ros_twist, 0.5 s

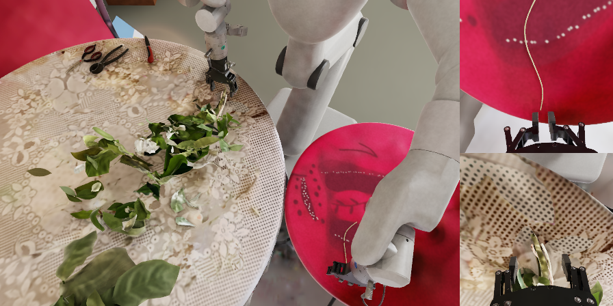R 251 -140 54, 5 4 -100, -18 98 3, 61. L 528 418 36, 1 0 -100, -27 96 -1, 13. Camera 739 307 801, -37 -34 -87, -59 80 -6

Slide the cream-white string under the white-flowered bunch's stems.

right_twist: {linear: {x: 0.002, y: -0.002, z: -0.009}, angular: {x: 0.00, y: -0.01, z: 0.00}}
right_gripper: {position: 0.060}
left_twist: {linear: {x: -0.007, y: 0.001, z: -0.010}, angular: {x: 0.00, y: 0.01, z: -0.01}}
left_gripper: {position: 0.012}
